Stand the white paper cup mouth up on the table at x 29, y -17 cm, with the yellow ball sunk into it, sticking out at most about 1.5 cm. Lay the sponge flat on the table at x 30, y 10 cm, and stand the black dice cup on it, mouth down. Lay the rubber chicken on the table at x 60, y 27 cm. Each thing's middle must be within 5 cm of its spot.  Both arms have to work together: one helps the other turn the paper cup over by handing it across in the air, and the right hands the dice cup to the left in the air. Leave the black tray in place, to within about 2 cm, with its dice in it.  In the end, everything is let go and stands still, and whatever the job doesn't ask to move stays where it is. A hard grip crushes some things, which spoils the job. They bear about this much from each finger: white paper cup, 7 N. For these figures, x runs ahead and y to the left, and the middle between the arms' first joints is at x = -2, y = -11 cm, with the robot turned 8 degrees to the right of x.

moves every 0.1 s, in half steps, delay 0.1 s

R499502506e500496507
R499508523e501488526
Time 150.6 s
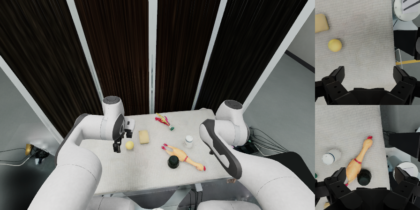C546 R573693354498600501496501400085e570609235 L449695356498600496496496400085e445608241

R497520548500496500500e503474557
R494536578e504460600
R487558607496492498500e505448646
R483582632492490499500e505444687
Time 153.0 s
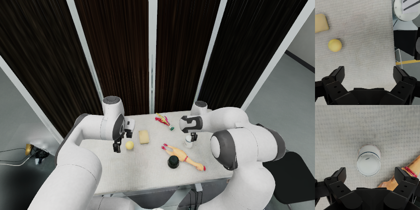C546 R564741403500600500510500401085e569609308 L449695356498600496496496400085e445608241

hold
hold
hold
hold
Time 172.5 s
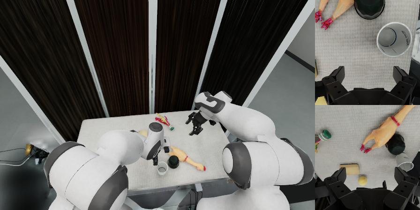C546 R552710395450587494511500401085e572603291 L496739360499600501513501401085e453601281

L433530557496506498500
L445530551497506500500
L444532559
L443534565499506498500
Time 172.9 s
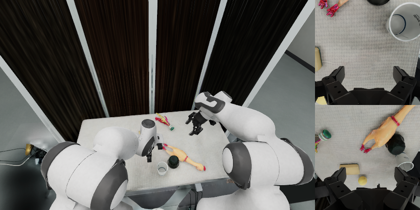C546 R552710395450587494511500401085e572603291 L486739365499600500513500401085e452601283

L436536572500506497500
L449534563500506497500
L443536565499506498500
L440536567499506498500
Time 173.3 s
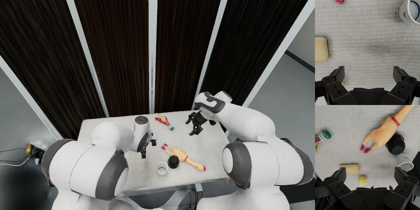C546 R552710395450587494511500401085e572603291 L477741371499600500513500401085e451602287

L433538575499506498500
L445534564500506500500
L440538567500506500500
L439538566500508500500
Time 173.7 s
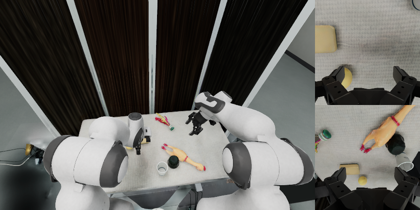C546 R552710395450587494511500401085e572603291 L469742378500600500514500401085e450603292

L435538568500508500500
L439538563500506500500
L446536558
L454536552500506500500
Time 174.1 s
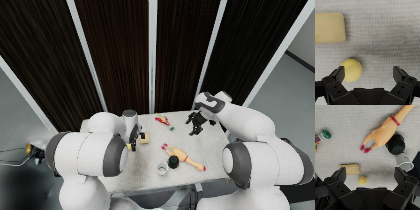C546 R552710395450587494511500401085e572603291 L461743385500600500513500401085e449604298

L462534547500508500500
L466532541500508500500
L469532536500506500500
L471530532
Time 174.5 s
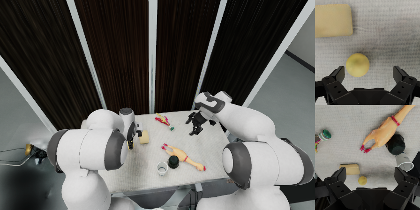C546 R552710395450587494511500401085e572603291 L456744389500600500513500401085e448605301

L472530530
L474530528500506500500
L474530528500506500500
L477530526500506500500
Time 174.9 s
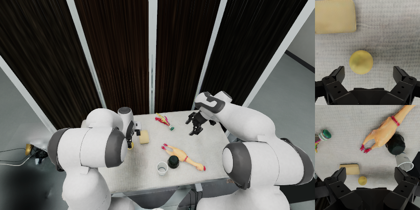C546 R552710395450587494511500401085e572603291 L454745391500600500513500401085e447606303

L480528524500506500500
L485528520500506500500
L487528519
L488528518
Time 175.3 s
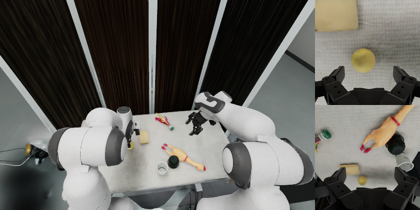C546 R552710395450587494511500401085e572603291 L453745392500600500513500401085e447606304

L487528516
L489526515
L494522512
L497512507
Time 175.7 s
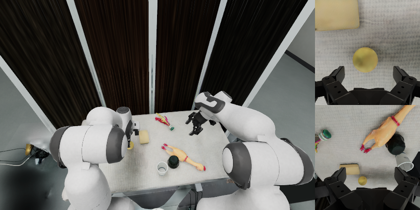C546 R552710395450587494511500401085e572603291 L451747393500600500511500401085e447607307

L502502503
L503494500
L503490498
L504490495
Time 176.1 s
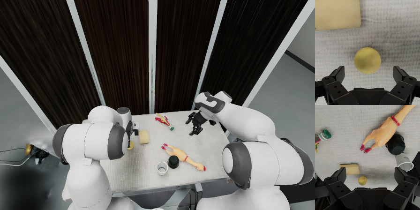C546 R552710395450587494511500401085e572603291 L451750394500600499510499401085e447608309

L503492493
L503492493
L503492493
L503492493
L501494492
L501496492
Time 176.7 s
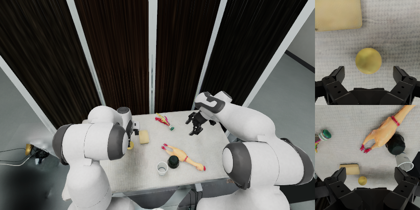C546 R552710395450587494511500401085e572603291 L451749395500600500510500401085e447608309

L499498491
L500500493
L499500496
hold
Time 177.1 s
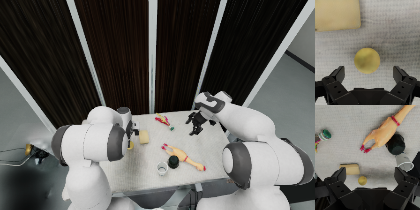C546 R552710395450587494511500401085e572603291 L451748394500600500510500400085e447608308

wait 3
L499520506
L500538510
L499558513
L499576513
L499582516
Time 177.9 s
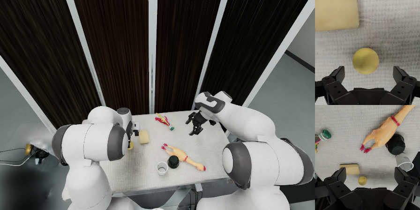C546 R552710395450586494511500401085e572603291 L451750393500600500510500400085e447608309

L499580516
L500570517
L499562520
L501546522
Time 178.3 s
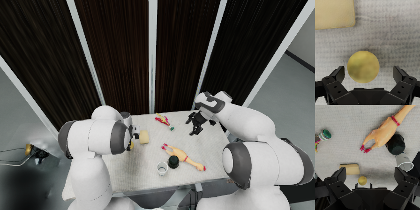C546 R552710395450586494511500401085e572603291 L451759392500600499510499401085e447611315

L499536523
L499526523
L499522523
L499520523
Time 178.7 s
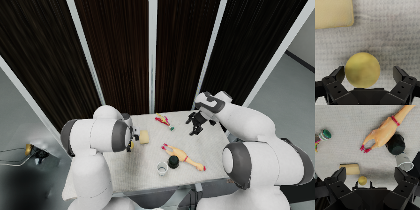C546 R552710395450586494511500401085e572603291 L451762392500600499510499401085e447613318

L501520522
L501520522503500500473
L499520520503500500473
L500520517501500502474
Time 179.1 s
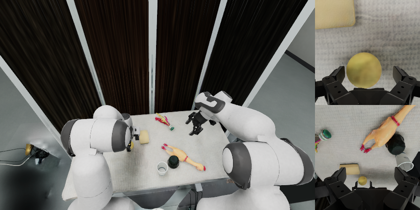C546 R552710395450586494511500401085e572603291 L451762394501600500510500401070e447613319

L499518513501500502488
L500512507
L501510504
L500478500
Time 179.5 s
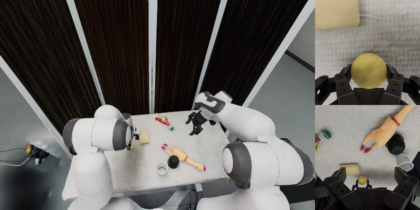C546 R552710395450586494511500401085e572603291 L451763395500600500510500400058e447614320

L500444500
L500398497
L501358492
L520332469
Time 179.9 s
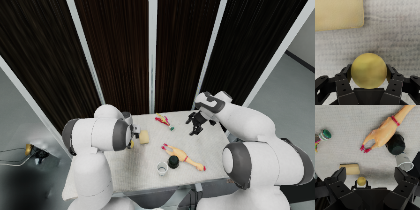C546 R552710395450586494511500401085e572603291 L451758398500600500510500400058e447612316

L519360462
L537364442
L554406420
L567436404
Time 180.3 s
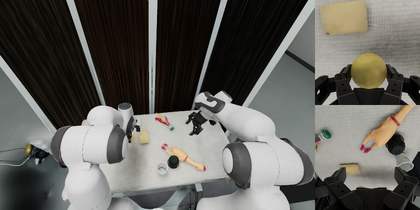C546 R552710395450586494511500401085e572603291 L454741397499600501510501400058e448606305

L575458395
L577472394
L574478394
L572478398
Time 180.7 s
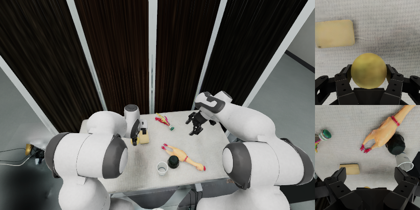C546 R552710395450586494511500401085e572603291 L465737388499600501509501400058e449603295

L548478419
L548478419
L550478418
L561480410
